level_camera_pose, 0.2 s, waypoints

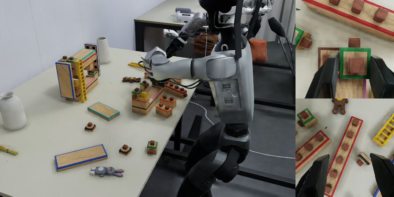R 95 508 1324, -63 78 -2, -2 1 100, 47. L 55 585 1157, 21 87 45, 91 0 -42, 31. Camera 638, 0 49 87, 100 0 0
R524627581437578498498501600047 L514646539521587545591500458031

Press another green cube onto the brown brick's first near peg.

L514647540521587545591500458046
